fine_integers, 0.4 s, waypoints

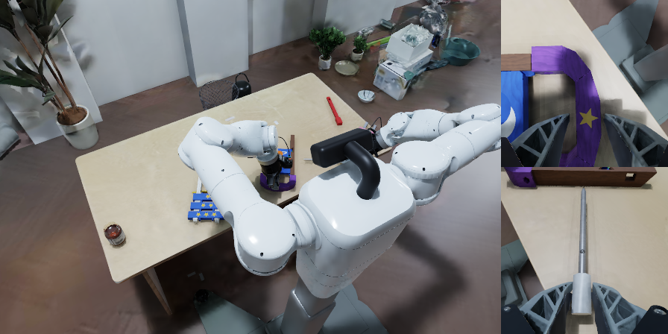R 354 -365 32, 34 58 -74, 87 -50 1, 17. L 369 -59 30, -14 -22 -97, -86 52 1, 32. Camera -277 364 1099, 56 -27 -78, -43 -90 0
35353,-36544,3188,-22835,-13266,-8812,1654,36891,-5899,3050,14273,-25270,1821,3193

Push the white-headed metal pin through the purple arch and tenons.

28584,-31537,3185,-22507,-12985,-9253,0,37068,-5589,5004,14318,-25031,1998,4064
